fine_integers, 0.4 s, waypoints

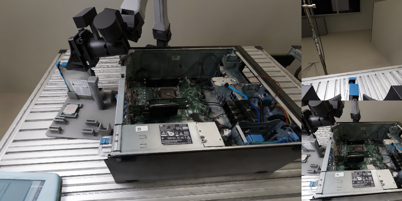R 445 -158 161, 34 -93 -17, -94 -33 -5, 41. Camera 747 245 451, -64 -26 -73, -39 92 2
44513,-15776,16056,15821,-11742,13900,4077

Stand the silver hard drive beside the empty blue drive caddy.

44545,-15803,14285,15915,-11679,13823,4049
